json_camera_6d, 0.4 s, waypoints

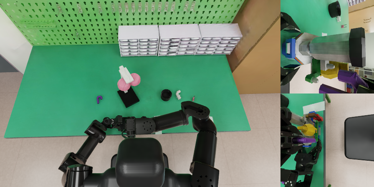R -49 218 1091, -1 20 98, -100 2 -1, 14. L -46 234 1247, 91 16 39, 3 90 -44, 78. Camera 1248, 0 -45 -89
{"right": {"position": [-0.049, 0.218, 1.091], "rotation": [0.019, 0.980, -0.198, -1.000, 0.017, -0.009], "gripper": 0.014}, "left": {"position": [-0.046, 0.234, 1.247], "rotation": [0.414, -0.411, -0.812, 0.032, 0.898, -0.438], "gripper": 0.078}}

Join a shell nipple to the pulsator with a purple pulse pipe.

{"right": {"position": [-0.047, 0.213, 1.096], "rotation": [0.016, 0.981, -0.196, -1.000, 0.016, -0.006], "gripper": 0.000}, "left": {"position": [-0.037, 0.235, 1.250], "rotation": [0.408, -0.418, -0.812, 0.033, 0.895, -0.444], "gripper": 0.043}}
